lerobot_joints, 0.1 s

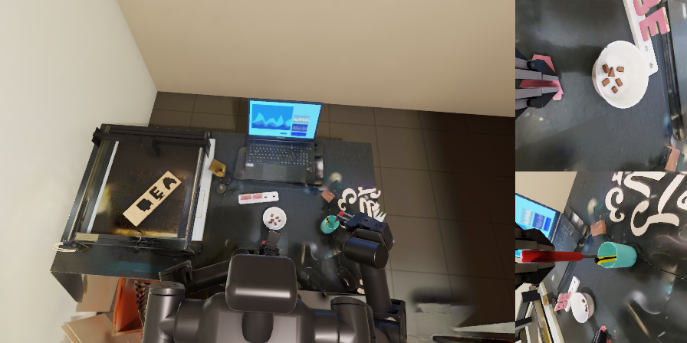R joints 8 -33 -10 -137 -159 -74 -72, 389 -318 245, 50 38 -78, -63 77 -3, 16. L joints -13 18 -70 -100 66 26 68, 298 -49 21, 56 -11 -82, -22 -98 -2, 10. Camera 55 17 1363, 41 1 -91, 8 -100 2
{"right_j1.pos": 7.8, "right_j2.pos": -33.5, "right_j3.pos": -9.8, "right_j4.pos": -137.3, "right_j5.pos": -159.1, "right_j6.pos": -74.4, "right_j7.pos": -72.3, "right_grip.pos": 15, "left_j1.pos": -13.2, "left_j2.pos": 18.4, "left_j3.pos": -70.2, "left_j4.pos": -99.7, "left_j5.pos": 65.6, "left_j6.pos": 25.7, "left_j7.pos": 67.5, "left_grip.pos": 9}

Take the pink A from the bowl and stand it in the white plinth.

{"right_j1.pos": 8.1, "right_j2.pos": -33.4, "right_j3.pos": -10.1, "right_j4.pos": -137.2, "right_j5.pos": -159.1, "right_j6.pos": -74.1, "right_j7.pos": -72.4, "right_grip.pos": 0, "left_j1.pos": -13.1, "left_j2.pos": 18.3, "left_j3.pos": -70.3, "left_j4.pos": -99.6, "left_j5.pos": 65.6, "left_j6.pos": 25.7, "left_j7.pos": 67.5, "left_grip.pos": 0}
